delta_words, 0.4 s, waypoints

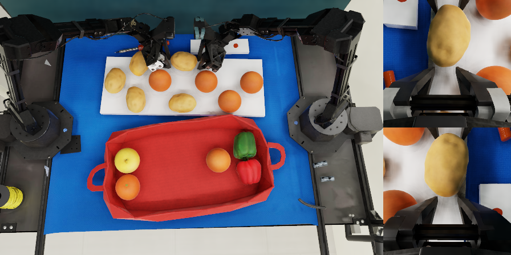R 26 942 539, -60 79 -15, -2 18 98, 34. L -81 938 541, 54 83 -13, 3 -17 -98, 35. Camera 977, 0 95 30, 100 0 0

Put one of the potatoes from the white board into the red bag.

R left 15 up 23 near 2 ccw 1 L right 13 up 24 away 2 tipaway 0 close 1
